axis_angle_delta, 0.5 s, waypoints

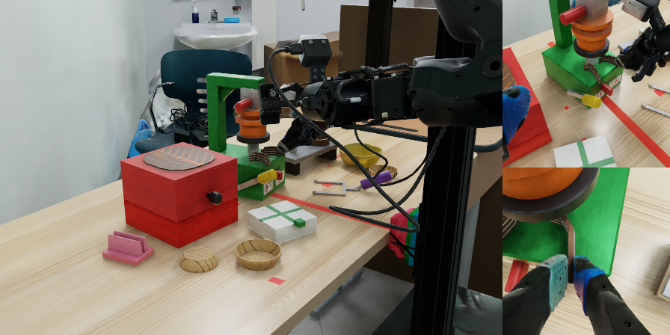R 369 -47 92, 69 27 -67, 35 -94 -1, 2. L 230 124 245, 78 -58 -23, -60 -80 -2, 95. Camera -266 912 470, 56 -75 -34, -80 -60 -1

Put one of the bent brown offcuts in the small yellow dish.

right position: 0.2 0.1 0.2; rotation: -0.47 0.72 0.51 0.1; gripper: 0.0
